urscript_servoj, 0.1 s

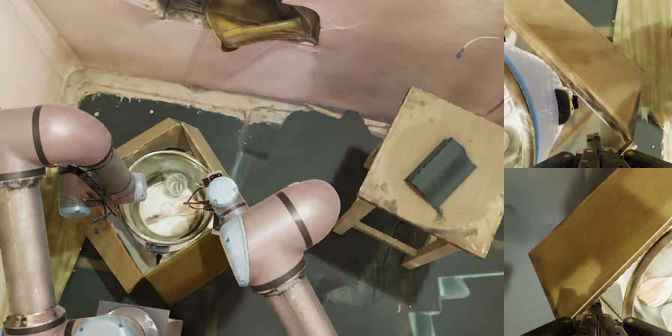R joints 128 -20 98 -168 -89 41, 376 153 -340, 0 0 -100, 5 100 0, 0. L joints 104 -20 114 -183 -90 18, 422 552 -348, 0 0 -100, 6 100 0, 0. Camera 96 40 1369, 24 3 -97, 14 -99 0
servoj([2.2307, -0.3530, 1.7091, -2.9254, -1.5600, 0.7190]) # right
rq_move(255) # right
servoj([1.8161, -0.3501, 1.9959, -3.2017, -1.5631, 0.3169]) # left
rq_move(255) # left

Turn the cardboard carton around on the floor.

servoj([2.2386, -0.3543, 1.7169, -2.9208, -1.5625, 0.7576]) # right
servoj([1.8073, -0.3550, 1.9777, -3.1872, -1.5649, 0.3427]) # left
rq_move(254) # left
